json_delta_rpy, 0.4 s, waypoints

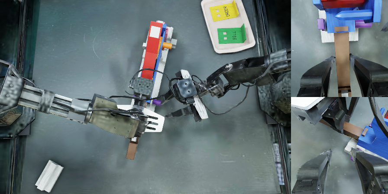R -42 -55 89, -27 77 -57, 95 31 -3, 31. L -58 26 60, 29 -9 -95, -27 -96 1, 23. Camera -199 8 874, 24 0 -97, -4 -100 -1

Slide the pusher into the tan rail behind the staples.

{"right": {"position": {"x": -0.4, "y": 0.2, "z": 0.8}, "rotation": {"roll": 0.0, "pitch": 0.1, "yaw": -0.1}}, "left": {"position": {"x": 11.8, "y": -4.5, "z": 0.0}, "rotation": {"roll": -0.2, "pitch": -0.4, "yaw": -0.7}, "grip": 0.01}}
